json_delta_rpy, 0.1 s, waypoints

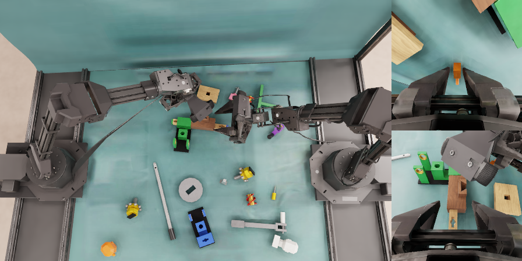R 158 -61 68, 7 85 -52, 100 -10 -1, 54. L 271 75 16, 20 17 -97, -67 74 0, 22. Camera -159 -6 1039, 28 2 -96, 1 -100 -1

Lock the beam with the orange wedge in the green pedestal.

{"right": {"position": {"x": -0.5, "y": -0.2, "z": 0.5}, "rotation": {"roll": 0.0, "pitch": -0.3, "yaw": 0.2}, "grip": 0.78}, "left": {"position": {"x": -0.8, "y": 2.4, "z": -1.7}, "rotation": {"roll": -0.1, "pitch": -0.2, "yaw": -0.3}, "grip": 0.00}}
